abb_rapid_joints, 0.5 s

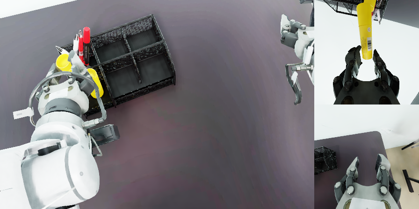R joints -75 -78 100 -113 -80 4 64, 522 -358 213, 82 -12 -56, -15 -99 -1, 51. L joints -20 -64 39 -110 104 -37 -50, 529 81 235, 86 -14 -50, 0 97 -26, 31. Camera 221 0 914, 28 -8 -96, -26 -97 0
T_ROB_R: MoveAbsJ [-75.5,-78.3,100.0,-112.8,-80.4,3.5,63.6], vmax, fine, tool0;
T_ROB_R: g_MoveTo 50.9;
T_ROB_L: MoveAbsJ [-19.7,-64.0,39.4,-109.6,104.1,-37.3,-49.9], vmax, fine, tool0;
T_ROB_L: g_MoveTo 30.7;

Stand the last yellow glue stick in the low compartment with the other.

T_ROB_R: g_MoveTo 50.5;
T_ROB_L: MoveAbsJ [-21.2,-68.7,48.8,-111.2,113.5,-38.0,-55.7], vmax, fine, tool0;
T_ROB_L: g_MoveTo 0.0;
